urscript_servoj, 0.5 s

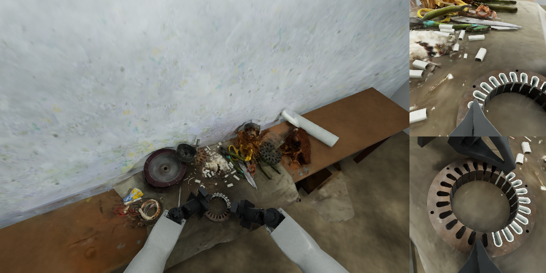R joints 4 -23 31 77 15 0 36, 428 -53 39, 32 68 -66, 94 -31 14, 0. L joints -3 13 -23 -66 -1 -9 28, 496 39 43, 58 -70 -42, -77 -64 0, 0. Torso joints -275. Base. Camera 160 59 958, 60 1 -80, 0 -100 -1
servoj([0.0644, -0.3927, 0.5348, 1.3449, 0.2567, -0.0016, 0.6220]) # right
rq_move(255) # right
servoj([-0.0453, 0.2270, -0.3964, -1.1571, -0.0175, -0.1582, 0.4942]) # left
rq_move(255) # left
set_torso([-0.275])
set_base([0.000, 0.000, 0.0000])

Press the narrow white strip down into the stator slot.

servoj([0.0839, -0.4119, 0.5298, 1.3916, 0.2612, -0.0659, 0.6252]) # right
rq_move(141) # right
servoj([-0.0833, 0.2471, -0.3916, -1.2762, -0.0144, -0.0737, 0.5004]) # left
rq_move(142) # left
set_base([0.000, 0.000, 0.0001])
